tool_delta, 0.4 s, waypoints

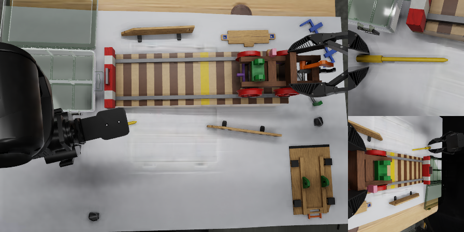R 279 551 128, -80 61 -1, -1 0 100, 60. L -156 680 -2, -4 100 0, 22 1 -98, 22. Camera 699, 9 99 7, 100 -9 0

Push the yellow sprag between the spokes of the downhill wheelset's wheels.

R500500500500500500460 L498499504500499500478
